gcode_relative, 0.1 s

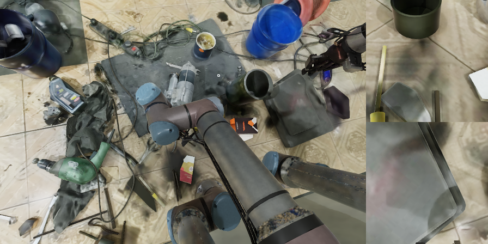R 434 -306 243, -1 0 -100, 34 94 0, 25. L 311 263 79, -41 -38 -83, -68 74 -1, 16. Camera 246 367 781, 17 -16 -97, -25 -96 11

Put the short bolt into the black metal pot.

T1 G91 G1 X0.0 Y0.0 Z0.0 A0.0 B0.0 C0.0 S24.5
T2 G91 G1 X0.3 Y-0.3 Z0.1 A0.0 B0.0 C0.0 S17.2
